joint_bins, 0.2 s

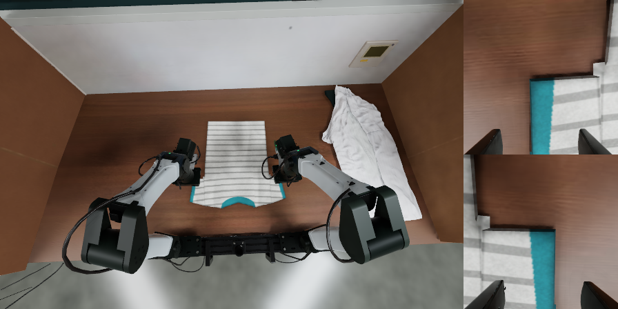R joints 14 93 49 -46 0 12, 244 -186 47, 0 -1 -100, 5 -100 1, 45. L joints -14 93 50 -47 -1 -10, 247 192 49, 1 -1 -100, -6 -100 1, 46. Camera 62 26 804, 37 -1 -93, -4 -100 -1

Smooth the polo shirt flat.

126 131 124 135 127 129 121 128 131 124 134 128 125 121
